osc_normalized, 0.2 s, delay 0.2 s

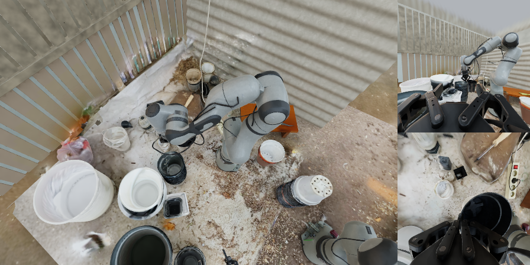R 215 -597 226, -15 5 -99, -93 32 16, 3. L 435 -70 426, -32 -94 10, -95 32 1, 88. Camera 416 -161 1224, -31 -34 -89, -74 67 0

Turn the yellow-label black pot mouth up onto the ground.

[-0.001, -0.003, -0.197, 0.000, 0.000, 0.000, 1.00, 0.000, 0.000, 0.000, 0.000, 0.000, 0.000, -1.00]
